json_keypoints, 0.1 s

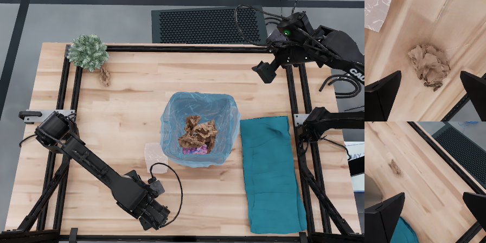R 176 -246 249, 36 45 -82, 78 -62 0, 80. L -249 139 58, 0 1 -100, -87 -49 -1, 79. Camera -298 11 1019, 32 0 -95, 1 -100 1
{"right": {"points": [133.8, -299.5, 347.6, 137.5, -214.7, 249.3, 215.3, -276.9, 249.0]}, "left": {"points": [-249.2, 138.3, 178.1, -291.9, 114.8, 57.7, -205.5, 163.4, 58.4]}}

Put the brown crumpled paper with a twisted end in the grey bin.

{"right": {"points": [134.0, -299.5, 347.6, 137.6, -214.8, 249.2, 215.3, -276.8, 248.8]}, "left": {"points": [-249.3, 137.6, 148.5, -292.5, 114.0, 28.2, -205.6, 163.0, 28.7]}}
